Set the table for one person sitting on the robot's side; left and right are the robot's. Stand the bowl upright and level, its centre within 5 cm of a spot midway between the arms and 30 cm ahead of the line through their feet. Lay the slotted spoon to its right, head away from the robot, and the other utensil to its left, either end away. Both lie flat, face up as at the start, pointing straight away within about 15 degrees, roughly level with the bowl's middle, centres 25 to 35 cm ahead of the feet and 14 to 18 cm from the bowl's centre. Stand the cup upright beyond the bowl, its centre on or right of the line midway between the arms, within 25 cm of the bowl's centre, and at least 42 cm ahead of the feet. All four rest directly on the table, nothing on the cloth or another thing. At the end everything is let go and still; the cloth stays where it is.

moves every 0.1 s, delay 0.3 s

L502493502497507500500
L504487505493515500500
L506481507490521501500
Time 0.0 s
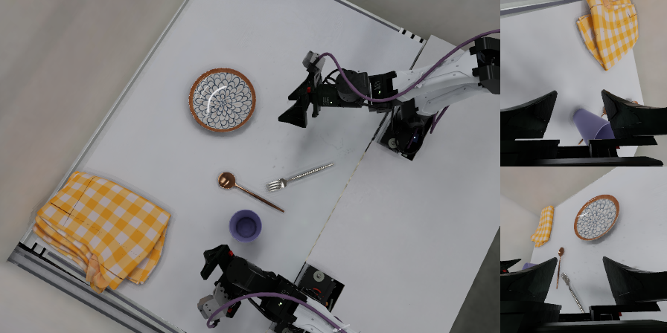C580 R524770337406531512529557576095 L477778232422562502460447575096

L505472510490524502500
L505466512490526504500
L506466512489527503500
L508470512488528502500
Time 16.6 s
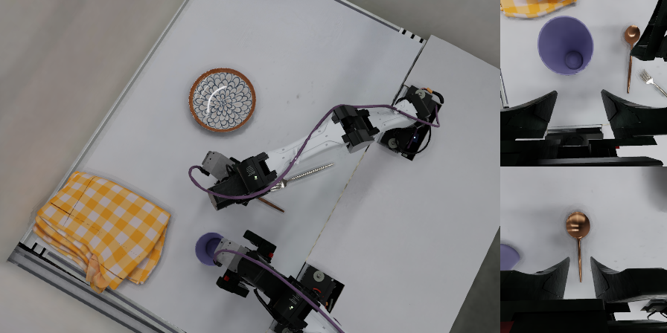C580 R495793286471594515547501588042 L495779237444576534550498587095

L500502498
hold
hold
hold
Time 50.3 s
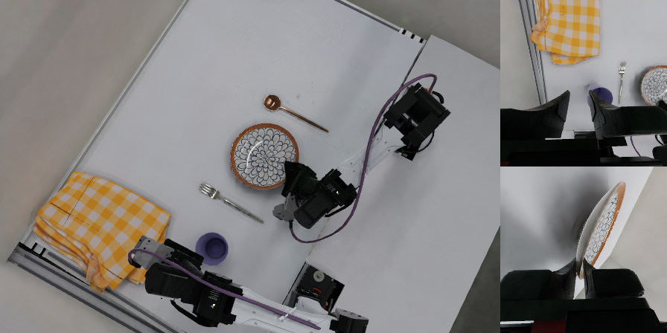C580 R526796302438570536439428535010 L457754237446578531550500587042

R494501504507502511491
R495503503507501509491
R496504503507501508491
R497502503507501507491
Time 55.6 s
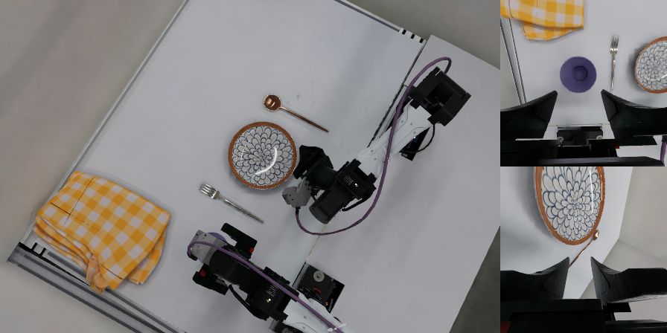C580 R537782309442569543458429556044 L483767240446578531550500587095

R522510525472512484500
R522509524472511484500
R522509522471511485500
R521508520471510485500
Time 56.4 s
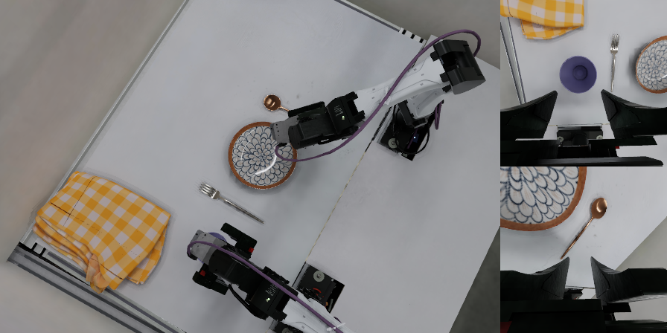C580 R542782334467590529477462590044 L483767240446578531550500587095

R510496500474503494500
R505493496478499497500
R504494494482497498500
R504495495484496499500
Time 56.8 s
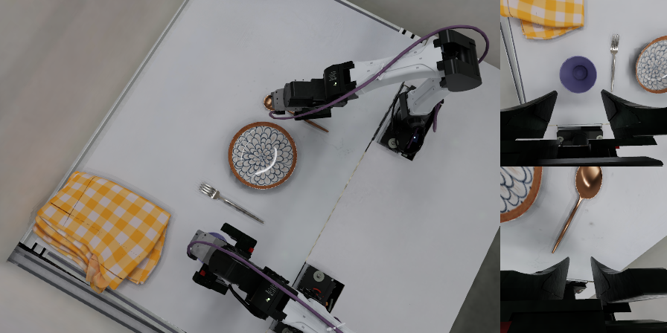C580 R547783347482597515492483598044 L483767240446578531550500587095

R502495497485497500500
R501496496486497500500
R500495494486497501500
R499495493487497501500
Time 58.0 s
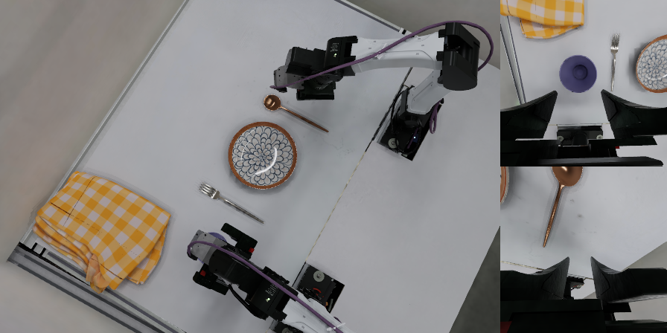C580 R550782354486599508494492599044 L484767240446579531550500587095

R498498486489497501500
R497499487491497501500
R498500489492498501500
R499501491494499501500
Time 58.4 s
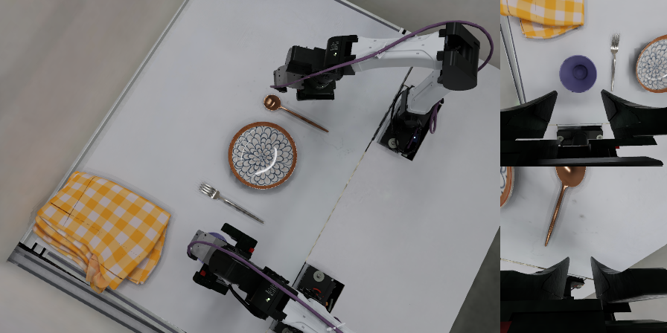C580 R549781354486599505494494600044 L484767240446579531550500587095

R500501494496499500500
R500501497
hold
hold
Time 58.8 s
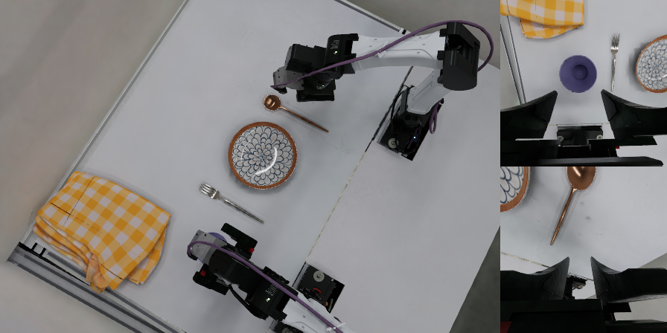C580 R549781351484599498492501600044 L484767240446579531550500587095

hold
hold
L498502501
L496504502
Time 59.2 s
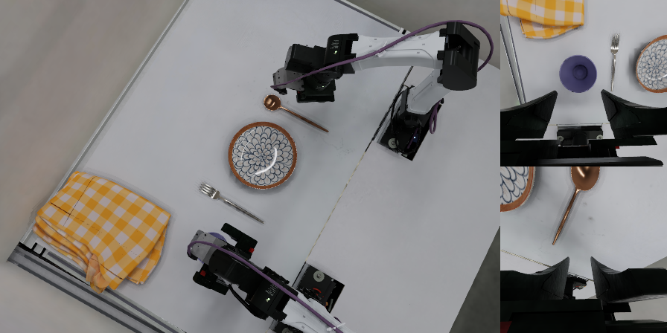C580 R549781351485599496491502600044 L484767240446579531550500587095

L494506502
L492508503
L491508504
L490509504
L490509504
L490509503
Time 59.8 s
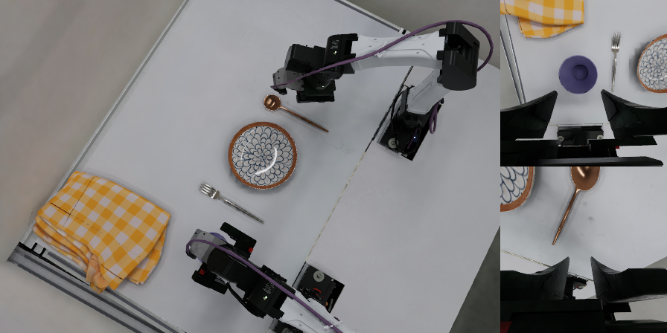C580 R549781351485599496491502600044 L483769240447580530550501586095

L491508503
L491508504
L492506504
L492507504
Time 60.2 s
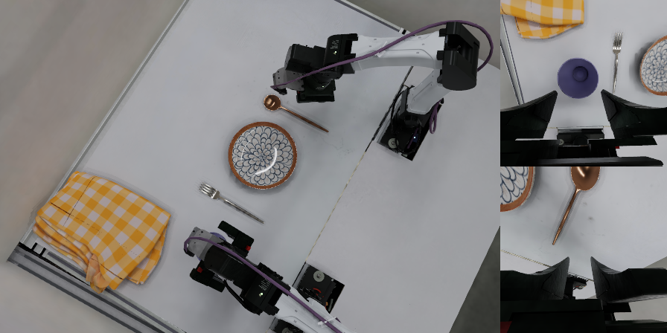C580 R549781351485599496491502600044 L482771241448580530551501586095

L492507504
L491509504
L491509504
L491509504
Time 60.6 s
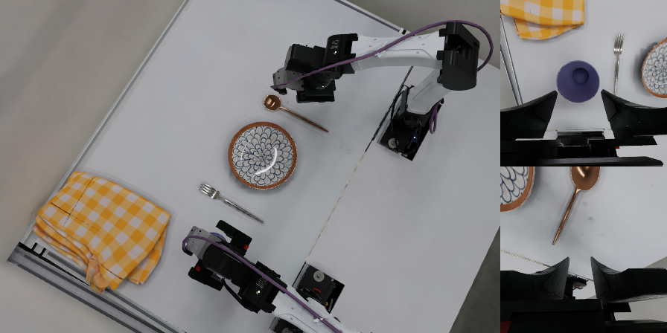C580 R549781351485599496491502600044 L480773242447580530550501586095

L492507503
L492506503
L492507503
L492508504
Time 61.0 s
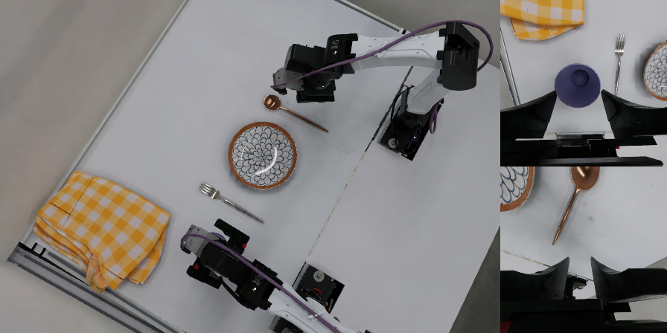C580 R549781351485599496491502600044 L479776243448580530550501586095

L492510503
L491510503
L492507503
L492506503
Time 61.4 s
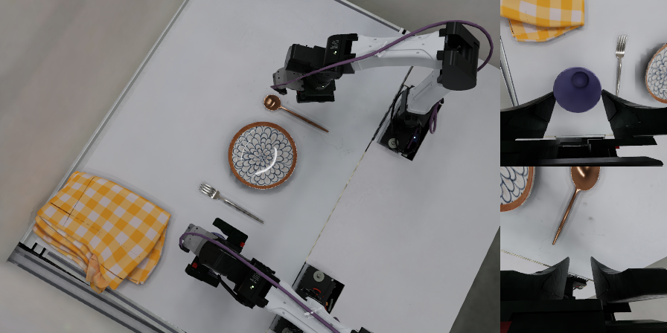C580 R549781351485599496491502600044 L478778243447580530551501586095

L492506504
L492508504
L492510503
L492510503
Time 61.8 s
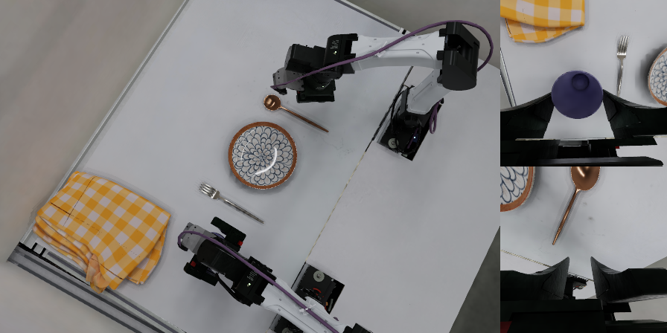C580 R549781351485599496491502600044 L477780244447580530550501586095

L493507503
L494504502
L495501502
L496501501
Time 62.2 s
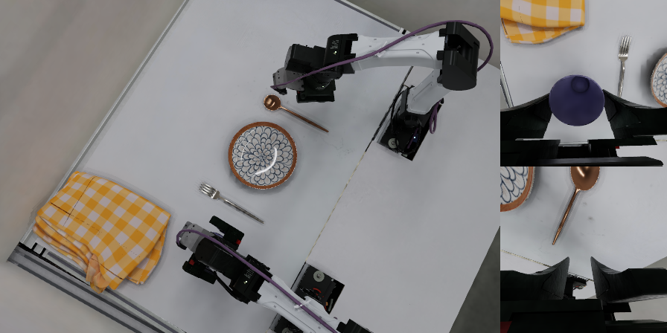C580 R549781351485599496491502600044 L475783245448580529550501586095

L497502501
L497502500502500501472
L497501500501500501472
L498501501501500500479
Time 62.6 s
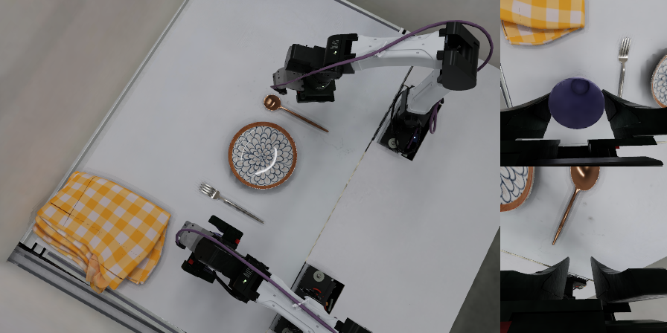C580 R549781351485599496491502600044 L475783245447579530550501586095

L500501501501500500486
L500501502501500500486
L501501501500500499486
hold
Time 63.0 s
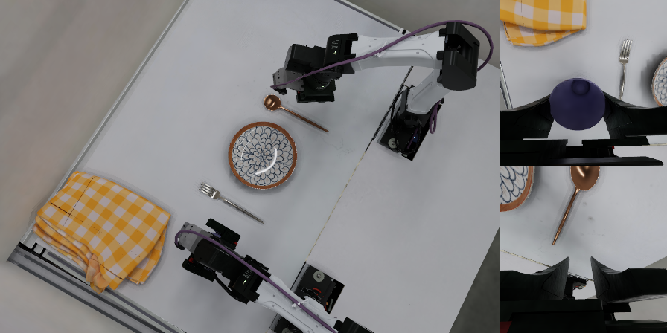C580 R549781351485599496491502600044 L474783245446579530550501587082

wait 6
L501491500
L500481500500500500490
L501467510500503500490
L500454520501506501490
L499444537502510503490
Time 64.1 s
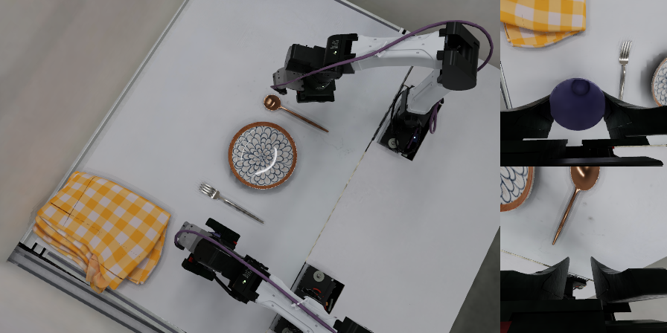C580 R549781351485599496491502600044 L474783245446579530550501587082

L502444549501512502490
L506457550500512500490
L506466545499509500490
L505473537499506500490
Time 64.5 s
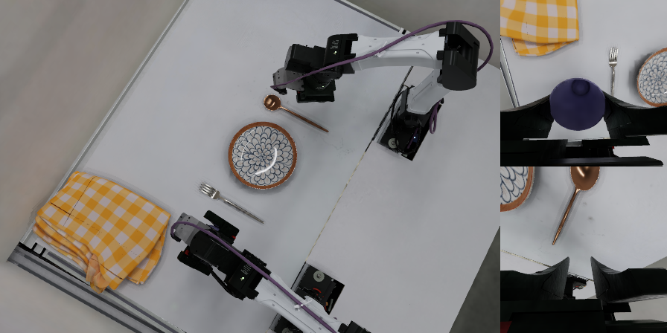C580 R549781351485599496491502600044 L473772252448578534556501583082

L504475537500506501490
L502474540501506502490
L501475542501506503490
L500477543501505503490
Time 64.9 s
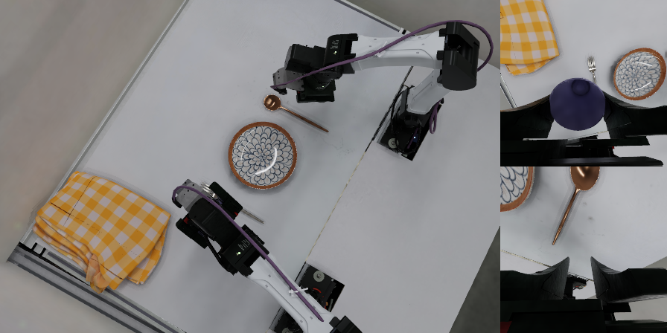C580 R549781351485599496491502600044 L475764267455580541567499574082

L500479544501505503490
L500481544501505503490
L500482544502506504490
L500483545502506504490
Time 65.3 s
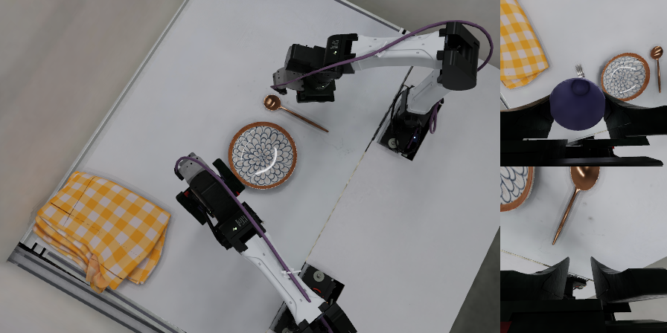C580 R549781351485599496491502600044 L476760281460580545574499567082

L500483545502506504490
L500484547502507504490
L501486547502507504490
L502487545502508504490
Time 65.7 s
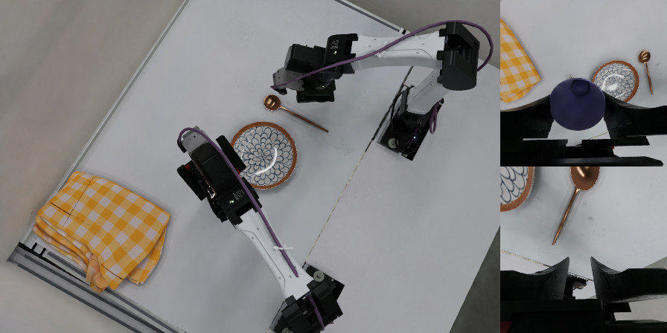C580 R549781351485599496491502600044 L477760294464580548579499561082

L503490545502508504490
L503491546502509504490
L503492546502509503490
L504495546502510503490
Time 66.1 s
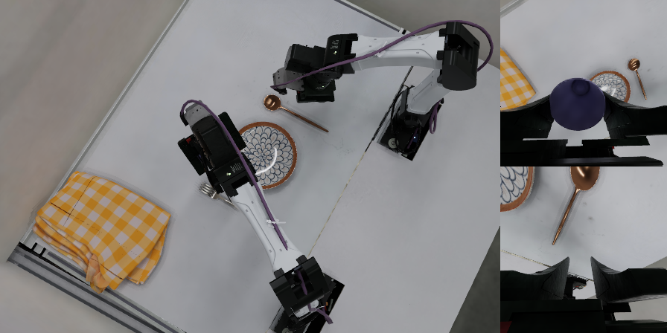C580 R549781351485599496491502600044 L477760309468580550583499555082

L505498545502510503490
L506501543502511503490
L507504543502511503490
L507507542503511503490
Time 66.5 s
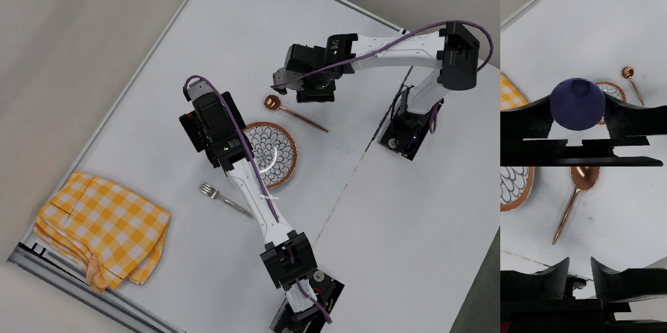C580 R549781351485599496491502600043 L477763323471580553588500548082

L506508540503511502490
L506509535503508502490
L504505531504505503490
L505502525504503503490
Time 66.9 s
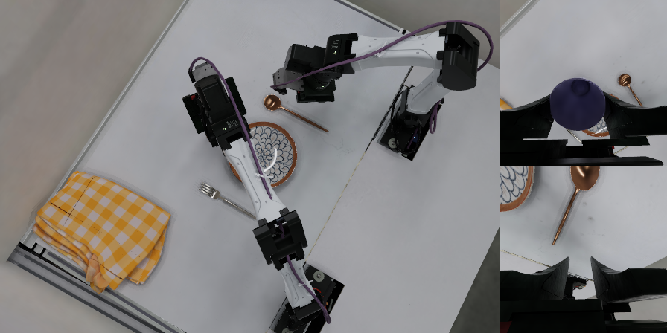C580 R549781351485599496491502600043 L478771335476580555592500540082

L504496523505503503490
L502491524506502504490
L500487522507501504490
L501485519506501504490
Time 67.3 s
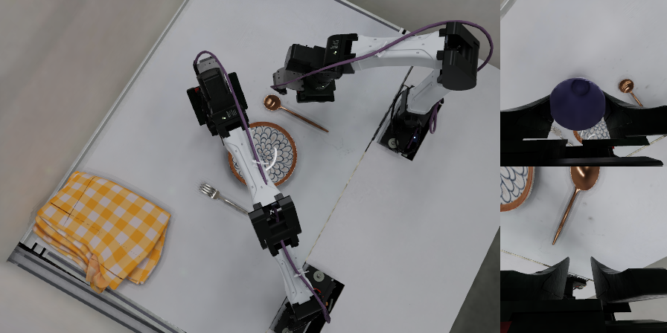C580 R549781351485599496491502600043 L479780341480582554593499536082

L501486516506501504490
L500486514506501504490
L500488512506501504490
L500491511506501504490
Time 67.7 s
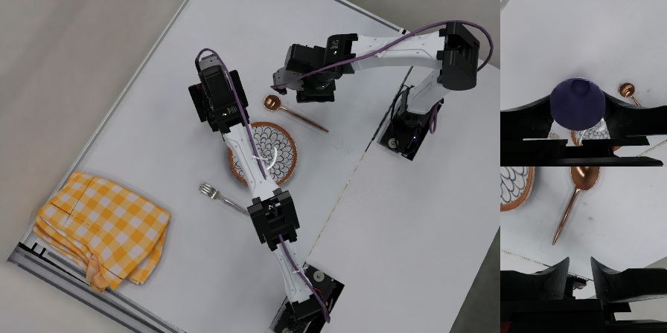C580 R549781351485599496491502600043 L479783344480582554594499535082

L501493510505501504490
L502493508504500503490
L503492505503500502490
L503492504
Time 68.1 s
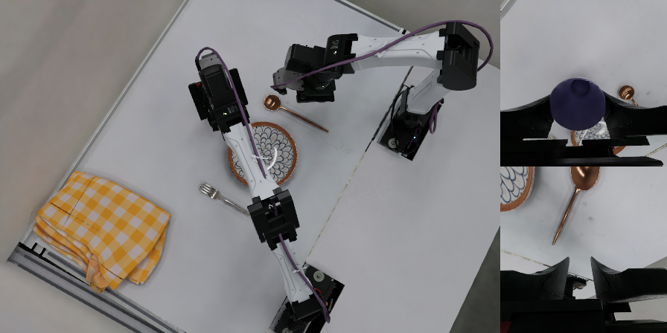C580 R549781351485599496491502600043 L479783346480580556594499535082

L503492504
L504492503
L503492503
L503492503
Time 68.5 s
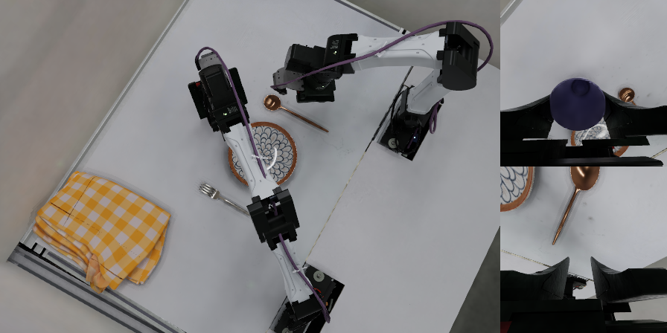C580 R549781351485599496491502600043 L478783347479579557594499535082

L503492502
L502492501
L501493500
L500493499
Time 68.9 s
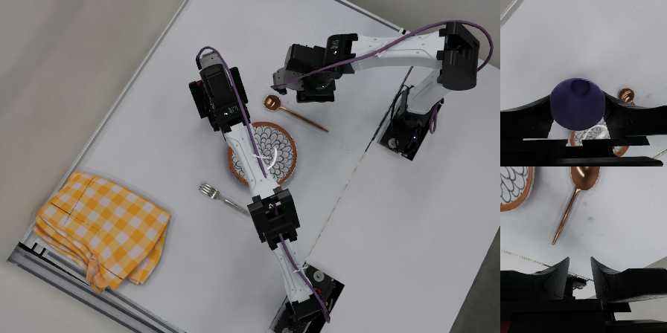C580 R549781351485599496491502600043 L479783348479579558594500535082

L500493499
L500493499
L500493499
L500493500
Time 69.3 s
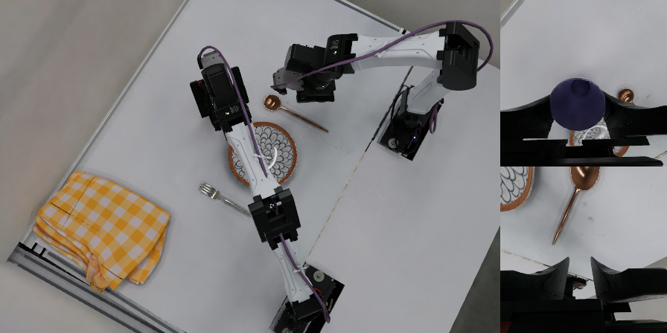C580 R549781351485599496491502600043 L479783348478579558594500535082

L500493500
L500493500
L500493500
L499493500
L499494501
L499495502
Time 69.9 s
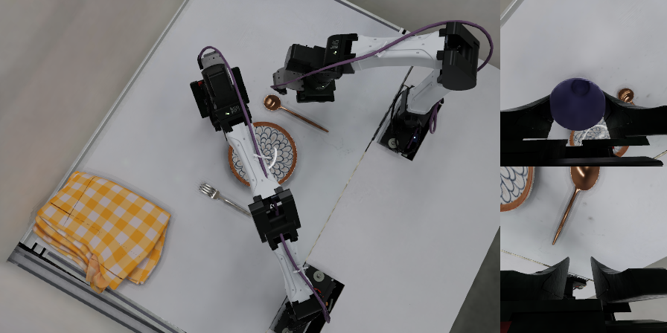C580 R549781351485599496491502600043 L479783347478579558594500535082

L499497502
L499498502
L499498502
L499498502
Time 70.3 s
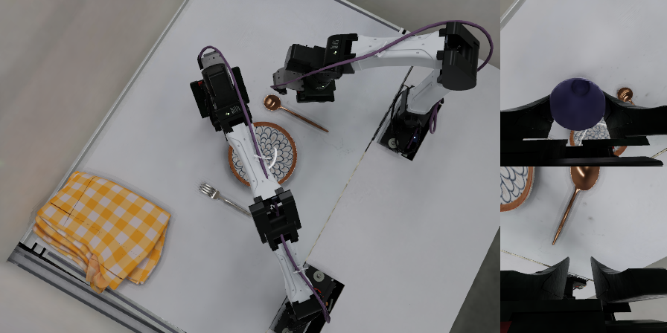C580 R549781351485599496491502600043 L480782347478579558594500535082

L499500502
L499502502
L499502502500500501515
L499502502500500501515
L499502502500500501513
L499501502
L500493497
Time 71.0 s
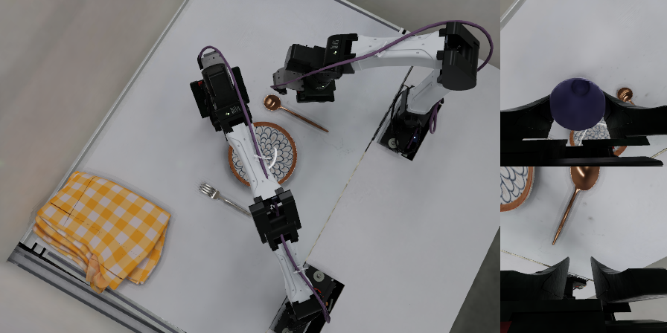C580 R549781351485599496491502600043 L480782347478579558594500535089

L502484492
L505474485
L507467479
L509467473
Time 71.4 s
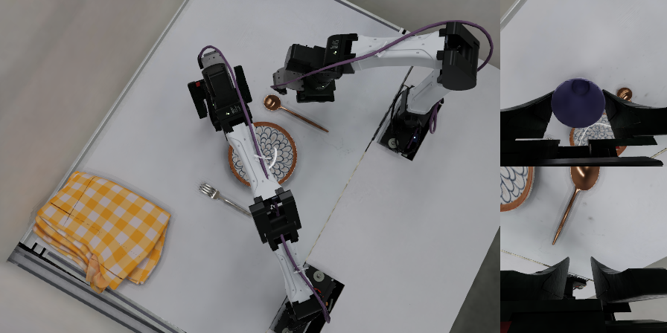C580 R549781351485599496491502600043 L480781347478578558594500535096

L510473471496501499500
L508488461494501498500
L504501453493500497500
L501513459492500497500
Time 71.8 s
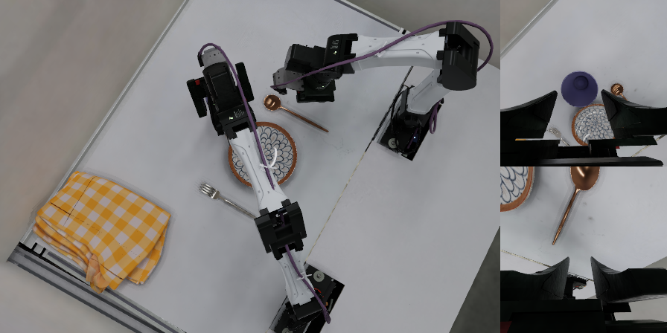C580 R549781351485599496491502600043 L481766344476574563594500535096

L495516460494501498500
L488519460496501499500
L487526451495501498500
L488519465497501499500
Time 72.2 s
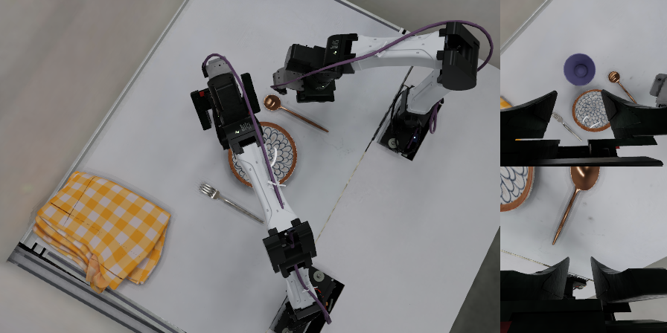C580 R549781351485599496491502600043 L484760334477576561594500535096

L487514470
L488515470501503501500
L489523459499503500500
L489520468
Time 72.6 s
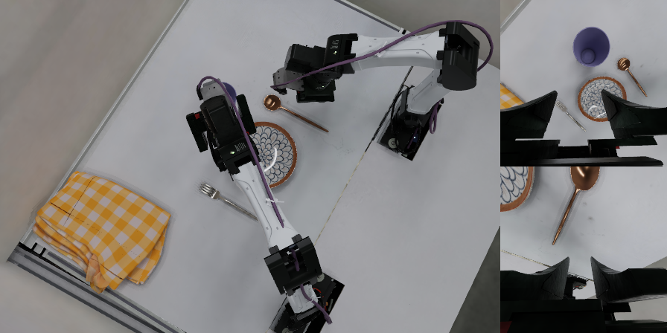C580 R549781351485599496491502600043 L482763321477579557593501537096

L488517470
L489518470501503500500
L490525459499504498500
L491521467499503498500
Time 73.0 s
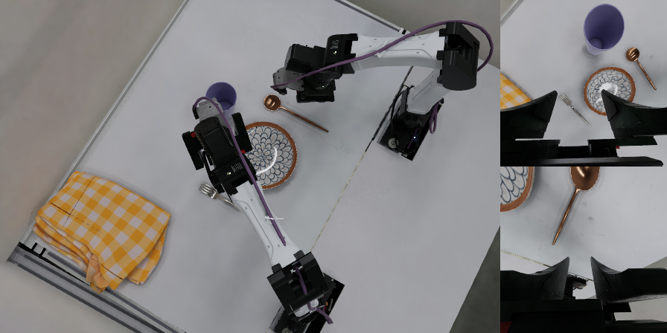C580 R549781351485599496491502600043 L479765310476578557593501537096

L490519468499503499500
L493520468500504499500
L494526458499504498500
L493523466498503498500
